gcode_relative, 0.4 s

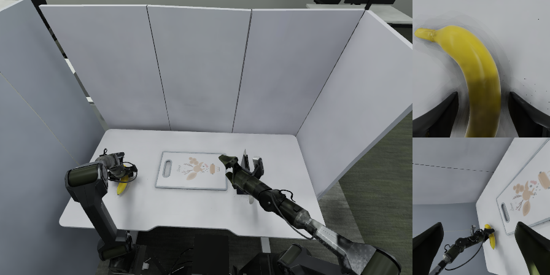R 275 -65 271, 71 62 -35, -17 -33 -93, 89. L 342 431 13, 21 7 -98, 28 -96 -1, 61. Camera -127 -16 912, 65 4 -76, 7 -100 0

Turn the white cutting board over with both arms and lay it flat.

T1 G91 G1 X0.9 Y0.0 Z0.7 A0.0 B0.0 C0.0 S88.7
T2 G91 G1 X-1.1 Y0.7 Z-0.3 A-0.1 B0.2 C0.0 S65.3
